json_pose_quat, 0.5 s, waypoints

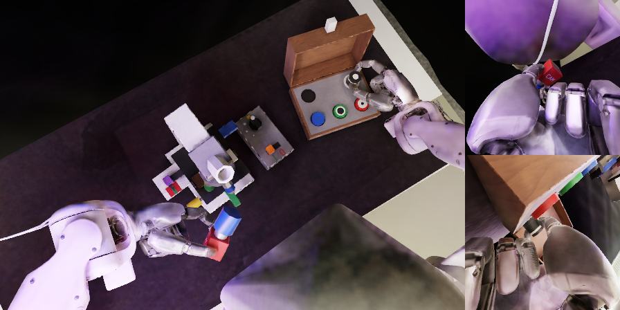R 404 -442 46, 71 50 -49, -58 81 0, 30, tips -56 -75 197, -51 -111 196, -28 -76 100, -9 -79 93, 10 -87 83. L 249 84 273, -85 -39 -36, 49 -30 -82, 34, tips -51 75 197, -50 119 198, -23 75 103, -3 77 97, 16 85 87. Camera 247 38 952, 17 -11 -98, -54 -84 0
{"right": {"position": [0.404, -0.442, 0.046], "rotation": [0.480, -0.263, 0.823, 0.153], "gripper": 0.030, "thumb": [-0.056, -0.075, 0.197], "index": [-0.051, -0.111, 0.196], "middle": [-0.028, -0.076, 0.100], "ring": [-0.009, -0.079, 0.093], "little": [0.010, -0.087, 0.083]}, "left": {"position": [0.249, 0.084, 0.273], "rotation": [0.178, -0.599, -0.565, 0.538], "gripper": 0.034, "thumb": [-0.051, 0.075, 0.197], "index": [-0.050, 0.119, 0.198], "middle": [-0.023, 0.075, 0.103], "ring": [-0.003, 0.077, 0.097], "little": [0.016, 0.085, 0.087]}}

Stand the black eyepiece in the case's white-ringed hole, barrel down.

{"right": {"position": [0.404, -0.442, 0.047], "rotation": [0.479, -0.263, 0.823, 0.154], "gripper": 0.016, "index": [-0.051, -0.111, 0.197]}, "left": {"position": [0.240, -0.004, 0.349], "rotation": [0.174, -0.565, -0.426, 0.684], "gripper": 0.020, "thumb": [-0.051, 0.074, 0.197]}}
